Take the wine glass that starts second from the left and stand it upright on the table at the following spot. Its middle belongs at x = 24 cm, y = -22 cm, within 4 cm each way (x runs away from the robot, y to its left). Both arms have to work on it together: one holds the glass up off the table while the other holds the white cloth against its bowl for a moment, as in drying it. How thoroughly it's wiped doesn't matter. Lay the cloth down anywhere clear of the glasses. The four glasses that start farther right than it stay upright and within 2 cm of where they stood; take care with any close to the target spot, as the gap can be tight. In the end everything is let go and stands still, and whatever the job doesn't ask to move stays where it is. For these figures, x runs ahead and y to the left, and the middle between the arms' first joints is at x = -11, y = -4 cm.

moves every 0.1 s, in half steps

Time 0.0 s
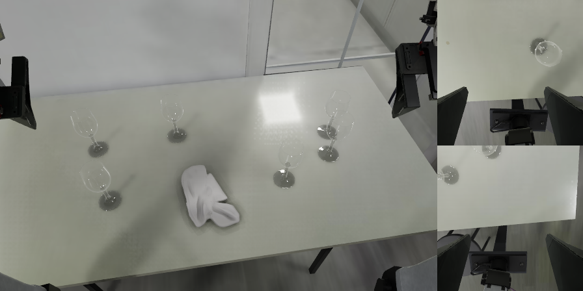C552 R586605352498588547600500504087 L407604347496588548600500508087

R478506501502498500500 L502504498502504500500
R456512501504496500500 L506508498502506500500
R432512500508494500500 L510510499506510500500
R420504495512496501500 L512504499512514501500
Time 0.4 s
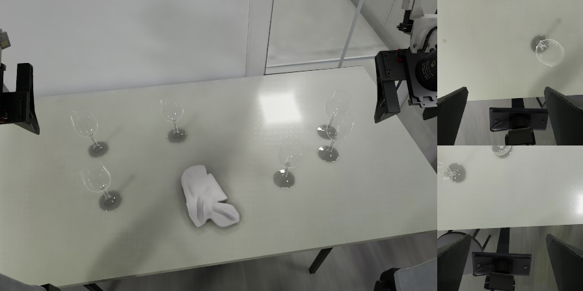C552 R578609353495589546600501509087 L407608347496589546600500507087

R420500493514498501500 L516500495514518501500
R422504493514500501500 L520500493516520499500
R424508496512500501500 L520502495516522499500
R424508496512502501500 L522506493514524499500
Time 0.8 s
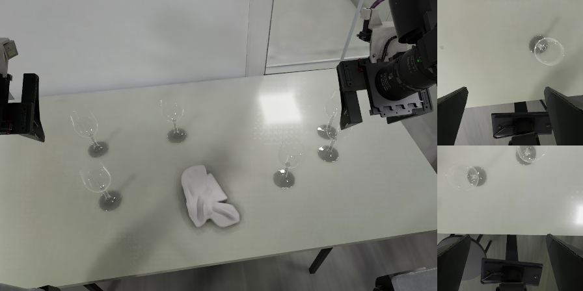C552 R563612353492587549599500516087 L408611346500587549600500500087

R424508498512502501500 L522506495516524499500
R424506498512502501500 L524508497516524499500
R424506498512502503500 L524506495516524497500
R424508500514502503500 L524506495514526497500
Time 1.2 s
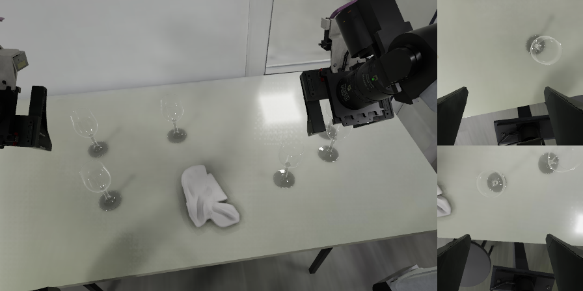C552 R548615353490584553598499521087 L411615345505585552600499491087

R426512502512502503500 L524506497516526497500
R426514504510502501500 L524508499516526497500
R424520506510502501500 L524508497516526497500
R423530508508500500500 L522506497516524497500
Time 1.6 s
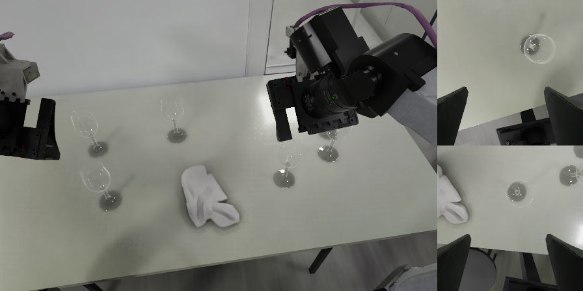C552 R534618353486581556597499525087 L414620344512583555598498481087

R426532506508500500500 L522506497516524497500
R428534506508500500500 L520506497516524497500
R428538504508500500500 L520506497516524497500
R428540504508500500500 L520506497516524497500
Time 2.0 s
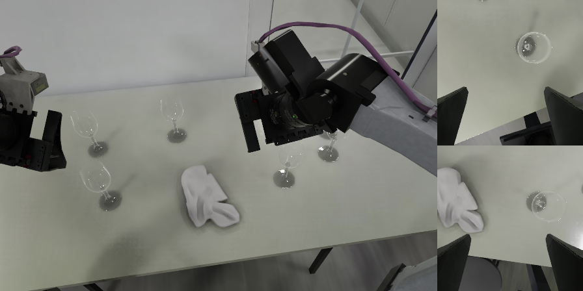C552 R521624353483579559596499529087 L416624343518581556596498472087

R432546504508500500500 L522506497516524495500
R434550504508500500500 L522506499516524495500
R436552502506498500500 L522506499518524495500
R440556502506498500500 L522506499518524495500
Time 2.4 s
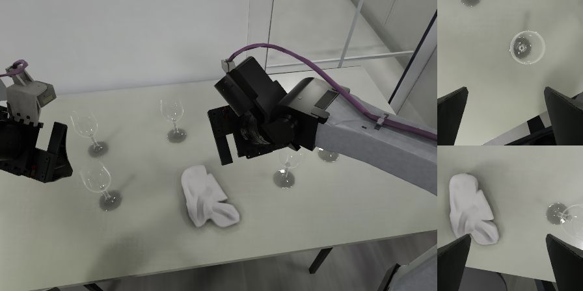C552 R509633354480577561595500532087 L419628342525578557593497463087

R442560503506498500500 L522506497516524495500
R444564501506498498500 L522506499516524495500
R446566501506498498500 L522506499516524495500
R450568499 L522504499518524495500
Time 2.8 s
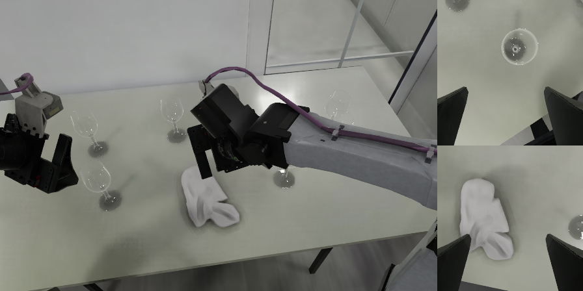C552 R499644354477575562594499535087 L421632341532576557589496454087

R456566499504500498500 L522502501518524495500
R470548500 L518496501516520495500
R476540501504500500500 L516494503514518495500
R476530503506500502500 L514494503514516495500
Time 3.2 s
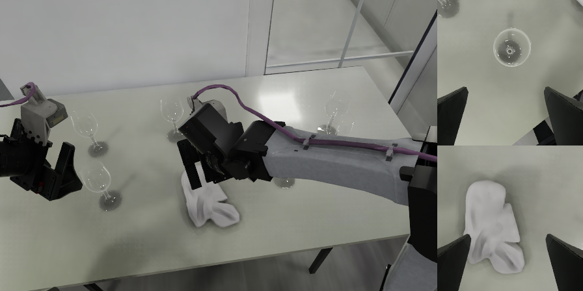C552 R494652354476575562593499536087 L423634340538574556585496448087

R476532501 L514494503514514497500
R480532497 L514492503514514497500
R484528497 L512488505514512497500
R486520499 L510488505514510497500
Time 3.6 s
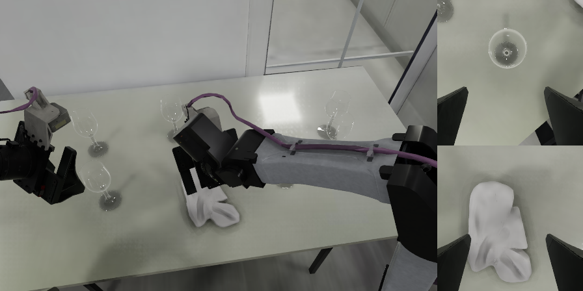C552 R491657354476574562593499537087 L424636340541572556583496444087

R486516501504502500500 L510488505512510497500
R486516501 L510488505512510497500
R486518499 L510488505512508497500
R488520497504500498500 L508490504512508497500
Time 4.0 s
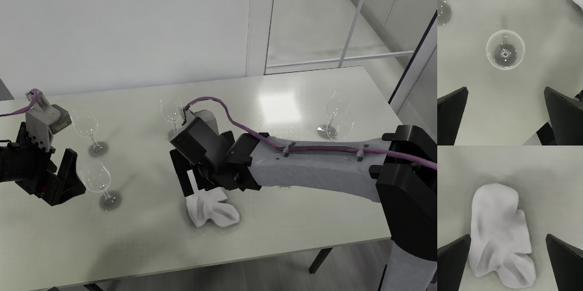C552 R489659354475574563593499537087 L424636340543571556582496443087

R490514497 L508488504512506497500
R494508498 L506486504512506499500
R496504500 L506484504510506499500
R496502500 L506484504510506499500
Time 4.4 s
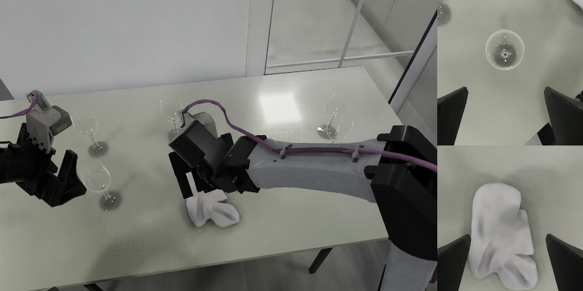C552 R489660354475574563593499538087 L425637340543571556581496442087

R496502500 L506484504510506499500
R494502500 L506484504510504497500
R494504500 L506484504510504497500
R494502500 L506484504510504497500
R496502500 L506484504510504497500
R494502500 L506484504510504499500
R494502500 L506484504510504499500
R494502500 L506484504510504499500
R494502500 L506486504508504498500
R494502500 L506486504508504498500
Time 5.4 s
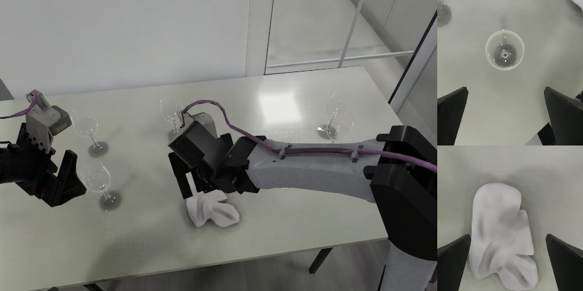C552 R489660354476573563593498538087 L425636340543571556581496442087

R496502500 L506486504508504498500
L506486504510504499500
L506486504508504498500
L506486504508504498500
